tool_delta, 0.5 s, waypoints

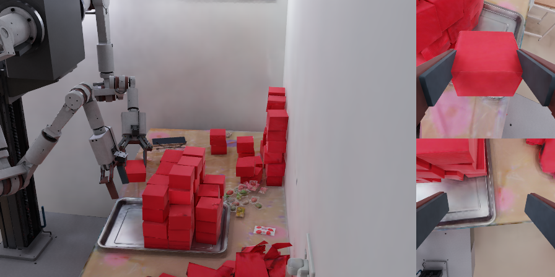R -255 782 1360, 25 97 -4, -21 2 -98, 78. L -250 834 1626, 8 71 -70, -97 -12 -22, 61. Camera 990, 0 41 91, 100 0 0

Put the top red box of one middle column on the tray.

R500500500500500500500 L560558658481526527496
